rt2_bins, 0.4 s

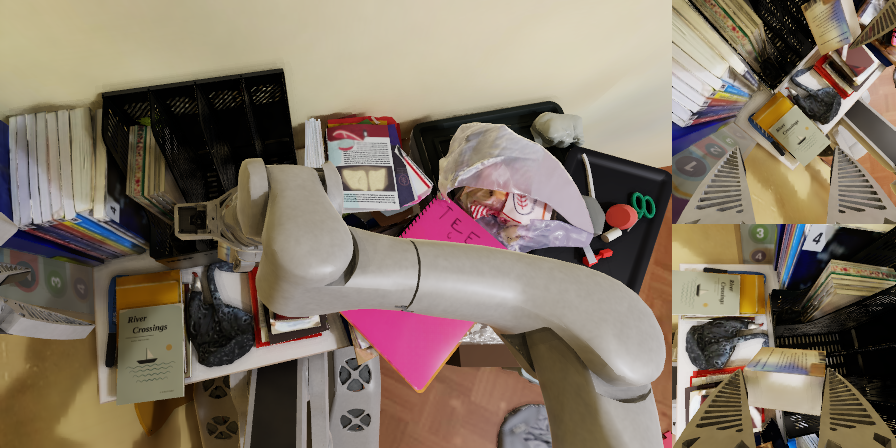R 480 36 212, 18 33 -93, 98 3 20, 105. L 365 264 303, 2 -7 -100, -62 -79 4, 119. Camera 298 -104 832, 30 -5 -95, -4 -100 3

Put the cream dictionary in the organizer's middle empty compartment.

0 140 129 126 76 102 131 117 128 128 128 128 128 128 3
